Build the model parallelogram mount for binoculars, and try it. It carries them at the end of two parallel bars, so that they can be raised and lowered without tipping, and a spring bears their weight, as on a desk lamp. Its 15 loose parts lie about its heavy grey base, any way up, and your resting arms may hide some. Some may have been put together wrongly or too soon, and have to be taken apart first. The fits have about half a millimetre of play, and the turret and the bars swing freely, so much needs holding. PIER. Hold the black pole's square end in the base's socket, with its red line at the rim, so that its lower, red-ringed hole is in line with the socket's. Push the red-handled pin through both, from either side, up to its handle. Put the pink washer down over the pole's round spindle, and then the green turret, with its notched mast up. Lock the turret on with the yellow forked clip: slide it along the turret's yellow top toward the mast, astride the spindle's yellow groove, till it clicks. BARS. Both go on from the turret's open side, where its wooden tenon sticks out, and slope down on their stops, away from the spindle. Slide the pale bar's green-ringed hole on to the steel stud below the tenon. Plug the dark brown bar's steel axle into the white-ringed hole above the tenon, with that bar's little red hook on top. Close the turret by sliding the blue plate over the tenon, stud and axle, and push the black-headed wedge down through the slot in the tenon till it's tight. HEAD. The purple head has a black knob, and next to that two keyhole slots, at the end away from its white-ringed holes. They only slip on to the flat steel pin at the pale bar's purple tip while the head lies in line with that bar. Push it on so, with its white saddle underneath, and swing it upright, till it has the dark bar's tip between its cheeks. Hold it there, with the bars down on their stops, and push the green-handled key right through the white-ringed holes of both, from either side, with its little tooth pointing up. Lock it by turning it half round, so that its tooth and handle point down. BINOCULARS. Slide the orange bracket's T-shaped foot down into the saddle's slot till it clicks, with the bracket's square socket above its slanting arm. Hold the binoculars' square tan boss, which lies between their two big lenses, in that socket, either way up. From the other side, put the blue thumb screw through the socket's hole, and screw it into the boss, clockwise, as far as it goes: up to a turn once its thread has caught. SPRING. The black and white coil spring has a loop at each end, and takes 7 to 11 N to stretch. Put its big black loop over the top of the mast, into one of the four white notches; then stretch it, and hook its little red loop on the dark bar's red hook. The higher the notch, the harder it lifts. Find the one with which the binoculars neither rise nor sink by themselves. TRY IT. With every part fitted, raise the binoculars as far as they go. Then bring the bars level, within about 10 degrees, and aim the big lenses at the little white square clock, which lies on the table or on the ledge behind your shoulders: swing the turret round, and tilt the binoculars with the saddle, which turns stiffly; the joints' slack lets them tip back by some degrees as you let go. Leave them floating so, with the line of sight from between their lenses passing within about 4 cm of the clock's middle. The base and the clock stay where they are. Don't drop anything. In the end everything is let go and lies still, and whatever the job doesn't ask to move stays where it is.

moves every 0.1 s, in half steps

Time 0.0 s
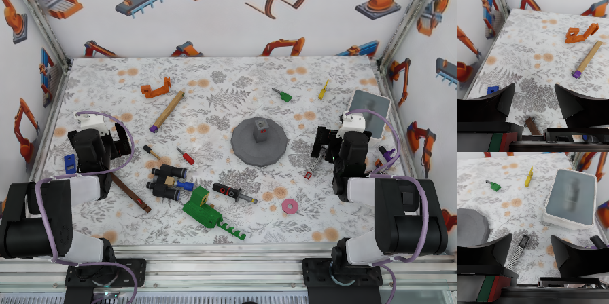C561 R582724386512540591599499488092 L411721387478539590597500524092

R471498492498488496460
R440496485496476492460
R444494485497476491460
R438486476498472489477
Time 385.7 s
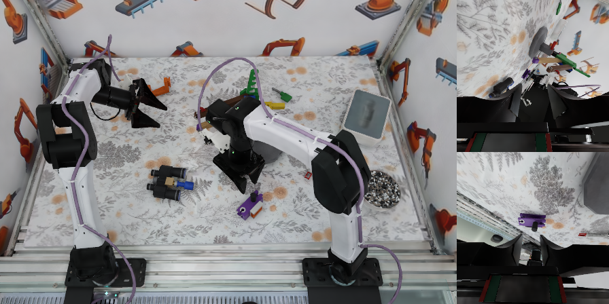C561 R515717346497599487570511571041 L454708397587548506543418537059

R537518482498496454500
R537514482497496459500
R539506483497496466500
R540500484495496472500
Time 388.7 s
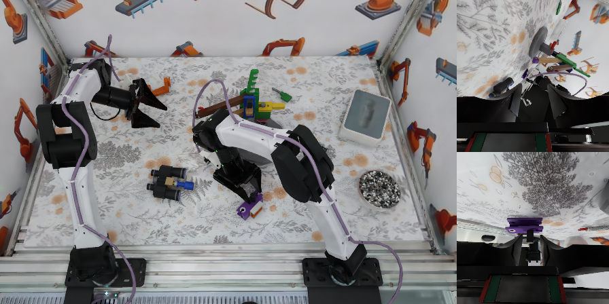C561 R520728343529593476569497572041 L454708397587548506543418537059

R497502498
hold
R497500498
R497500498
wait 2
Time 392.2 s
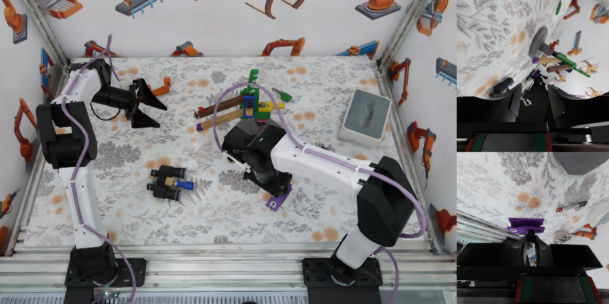C561 R539712341520595523559470575016 L454708397587548506543418537059

R499454553571496518490
R493452556572498519490
R482452558574500520490
R475452556574504523490
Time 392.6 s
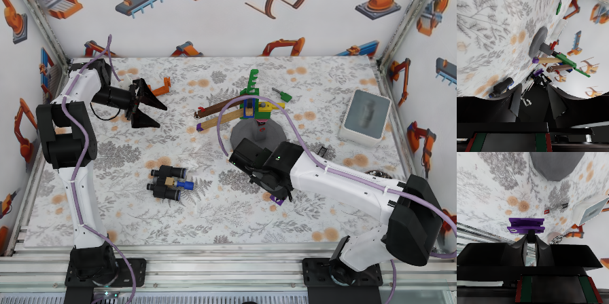C561 R541709343515587546555454569016 L454708397587548506543418537059

R462450559575508525490
R452450559574512530490
R436450560576516534490
R426452561576518538490
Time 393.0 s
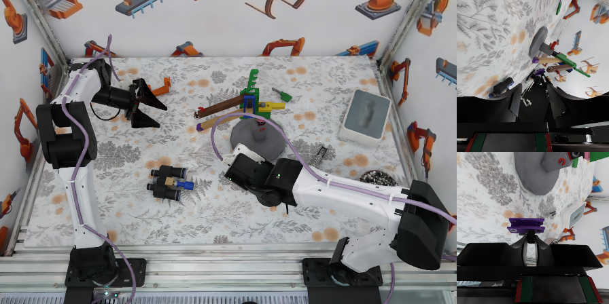C561 R536707347511574567556440557016 L454708397587548506543418537059

R410454562573520542490
R402460563569522541490
R415468555558522536490
R412466553554522538490
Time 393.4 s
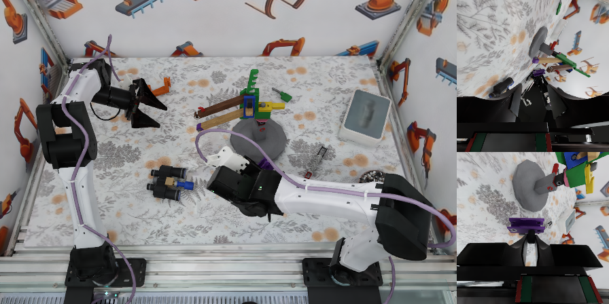C561 R525708352509559580561433542016 L454708397587548506543418537059

R403460552553522542490
R389456554553520542490
R382458554551520543490
R385458554548520543490
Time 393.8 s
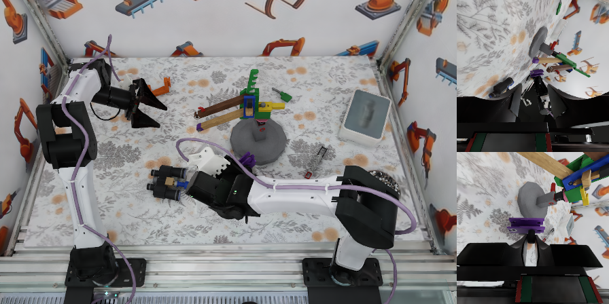C561 R512711357510548587565431531016 L454708397587548506543418537059

R388458551545518544490
R391462548543518543490
R392466547540516540490
R392468547539516539490
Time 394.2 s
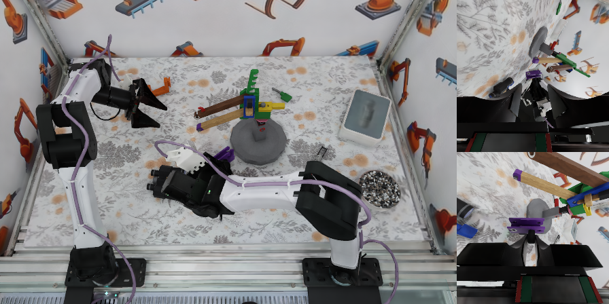C561 R498713363510539591571432521016 L454708397587548506543418537059

R396470544535516537490
R397472546534516536490
R400474545534516536490
R405478548530514533490
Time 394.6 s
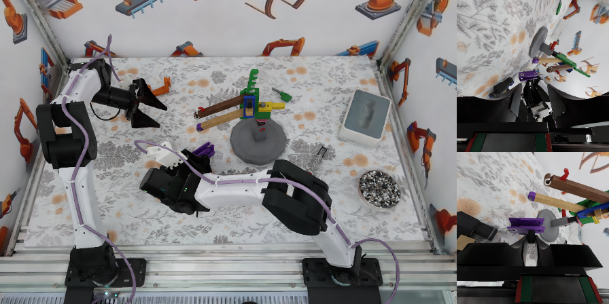C561 R484717368510533594574435515016 L454708397587548506543418537059

R407482550530514531490
R410482552528514529490
R420486562528514527490
R437486563524512524490
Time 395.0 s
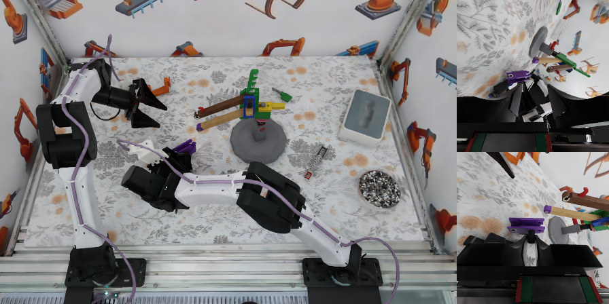C561 R470722374510530595578438511016 L454708397587548506543418537059

R451484563524512522490
R461478563521514522490
R472468551521512522490
R482468546520512521490
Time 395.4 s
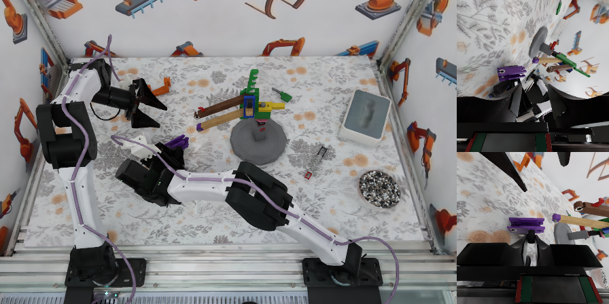C561 R465725380510527596579439509016 L454708397587548506543418537059

R493472541518510520490
R494474544518510520490
R495476543518510520490
R494478540515510520490
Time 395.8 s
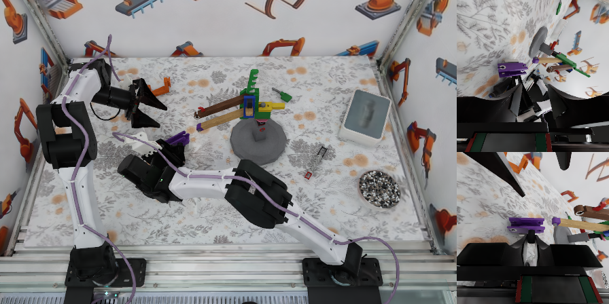C561 R466725383511526596579439507016 L454708397587548506543418537059

R494480537515508520490
R492482536513508519490
R492484536513508519490
R493482531513506519490
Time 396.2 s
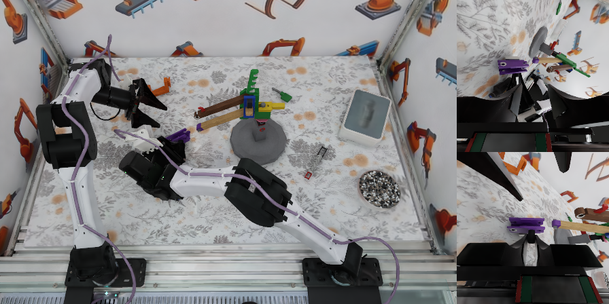C561 R466725386512525596579439506016 L454708397587548506543418537059

R492482526512506518490
R491482523512506518490
R492482519512506518490
R492482519512506518490
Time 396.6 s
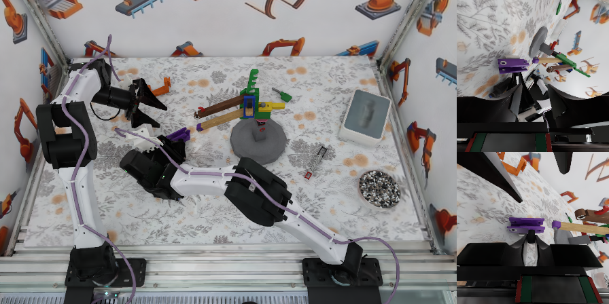C561 R466725387512525596579440506016 L454708397587548506543418537059

R492482519512506518490
R493482517510506517490
R492482514510506514490
R493480510508504513490
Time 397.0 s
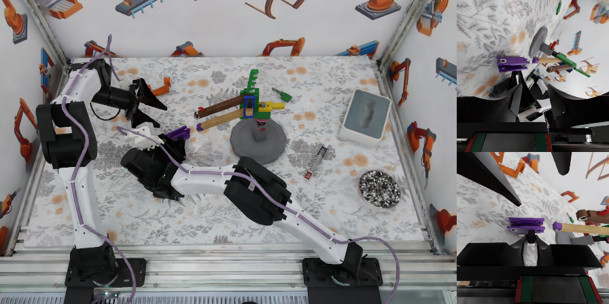C561 R465725388512523596582442504016 L454708397587548506543418537059

R494482505508504510490
R496482502507504507490
R497486500504502505490
R498490499
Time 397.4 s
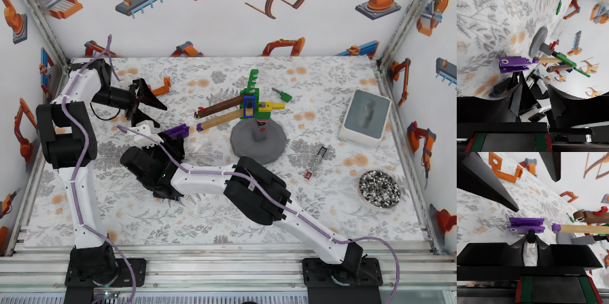C561 R465724389513521597584445501016 L454708397587548506543418537059

R498496499
R498496499
R498496499
R498496499
R498496499
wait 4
R508500499
R516502501500502500490
R523504502
R528504502
R529500503
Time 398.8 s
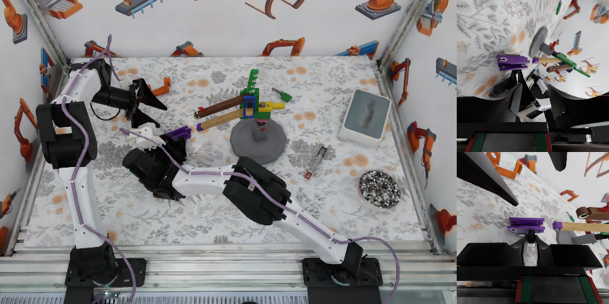C561 R466726389513521597583445501016 L454708397587548506543418537059

R527488507
R530490506
R530490506500502500490
R524490504
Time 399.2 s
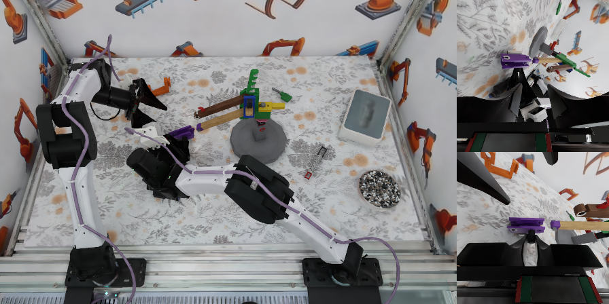C561 R469726389514520597584446499016 L454708397587548506543418537059

R518490503
R518490503
R516490501
R512490504
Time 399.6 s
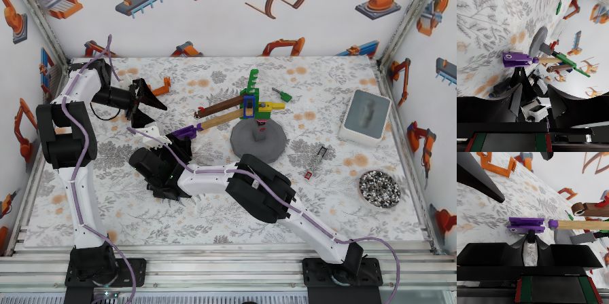C561 R470726389515521597584445499016 L454708397587548506543418537059

R505490503
R497490500
R496492499
R494494498
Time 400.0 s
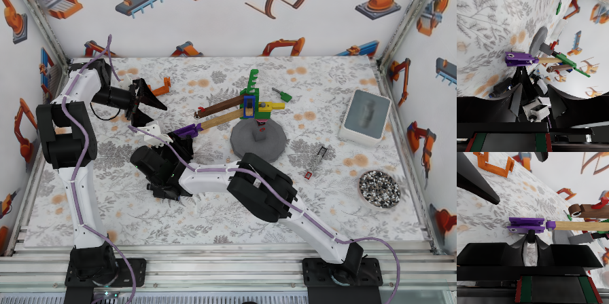C561 R471725390515521597583445499016 L454708397587548506543418537059

R494498498
R496500499
hold
hold
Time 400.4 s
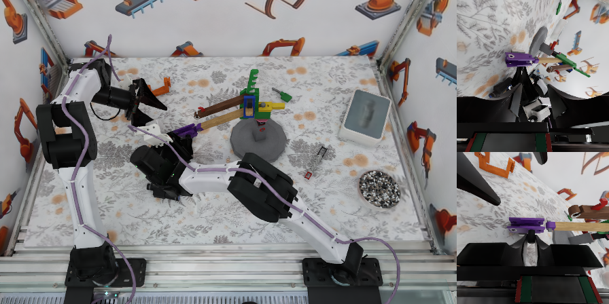C561 R471725390515521597584445499016 L454708397587548506543418537059

hold
R503496500
R507494497
R511490498
R513488499
R509490501
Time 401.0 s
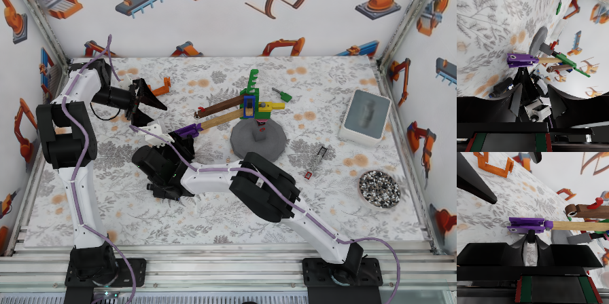C561 R472724389514521597583445500016 L454708397587548506543418537059

R506494502
R505498503
R505500503
R505500503
R505500503
R505500503
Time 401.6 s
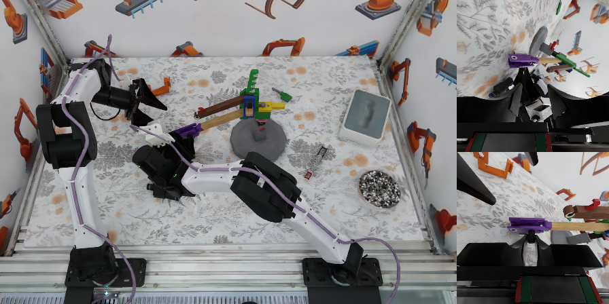C561 R473723389514521597584445500016 L454708397587548506543418537059

R503500502
hold
hold
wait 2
R506496499
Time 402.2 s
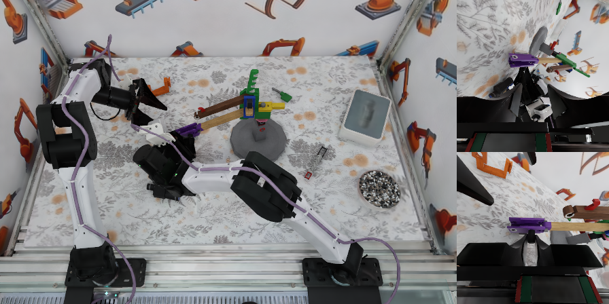C561 R473723390514521597584445499016 L454708397587548506543418537059

R511494498
R516492499
R516490501
R510492502503500500490
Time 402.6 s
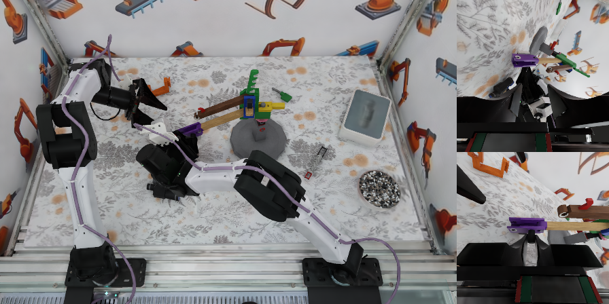C561 R476722389515521597584445499016 L454708397587548506543418537059

R509494501
R509494501
R507494500
R506494502
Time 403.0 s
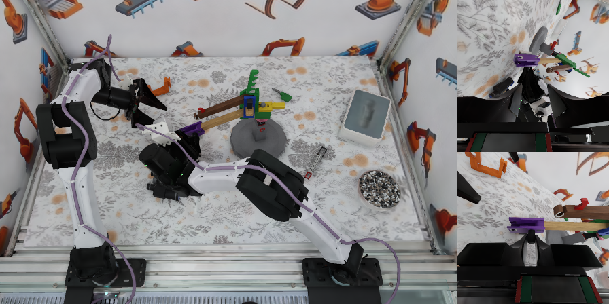C561 R477721389514520597583445499016 L454708397587548506543418537059

R504496501
R504498501
R504498501
R504496501
R504498501
R504496501
R503496502
R503498502
R503498502
R503498502
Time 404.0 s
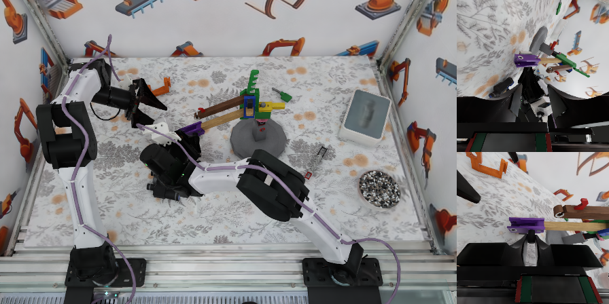C561 R477721389513520597584445500016 L454708397587548506543418537059

R503498502
R504498501
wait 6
R502498501500502514490
R502496501501502530490
R500494500502502543490
R499494502501502552490
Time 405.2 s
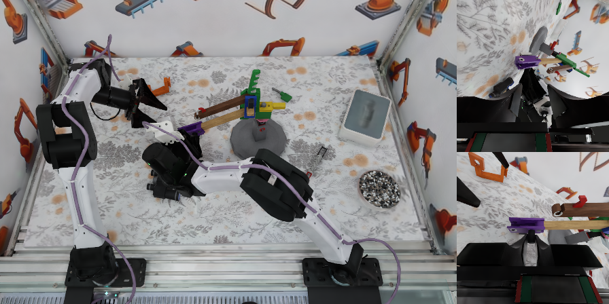C561 R477720389510522597589455500016 L454708397587548506543418537059

R499494504501502554490
R498496506500502556490
R498496506502502557490
R498496506502504557490
